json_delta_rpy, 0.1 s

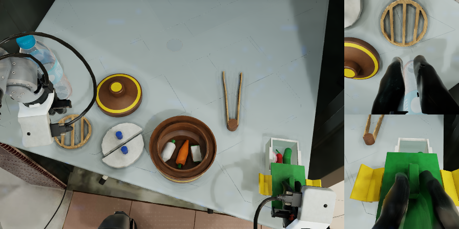R 242 -246 87, 89 0 -46, 0 -100 0, 10. L 343 237 113, 15 3 -99, -22 97 0, 11. Camera 88 -32 681, 43 5 -90, 11 -99 0

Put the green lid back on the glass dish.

{"right": {"position": {"x": 8.4, "y": -0.4, "z": -0.2}, "rotation": {"roll": 0.5, "pitch": 0.6, "yaw": -0.2}, "grip": 0.00}, "left": {"grip": 0.14}}
